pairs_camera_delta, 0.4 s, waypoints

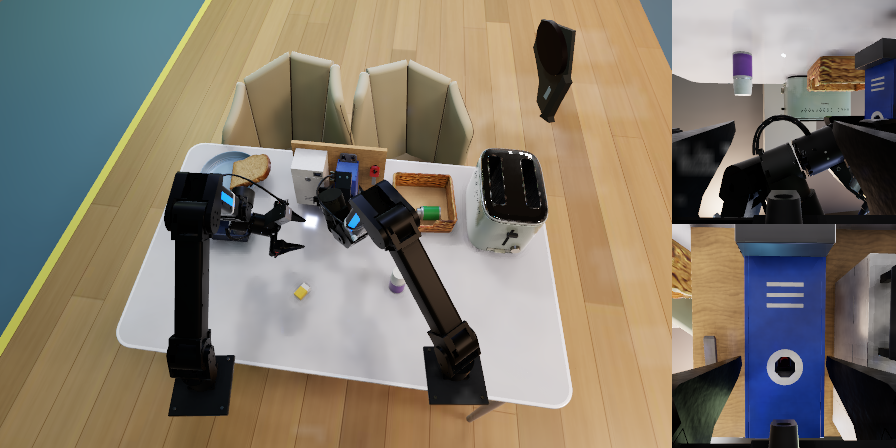R 30 -108 1190, 13 -60 79, -99 -9 9, 77. L -99 26 1112, 92 20 33, 0 -85 53, 83. Camera 1101, -3 -53 -84

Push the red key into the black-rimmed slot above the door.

R: position x=-1 y=+4 z=-13 rotation rx=+1.1 ry=+0.1 rz=+0.6 grip=+1 | L: position x=+0 y=+0 z=+0 rotation rx=+0.0 ry=+0.0 rz=+0.1 grip=+1
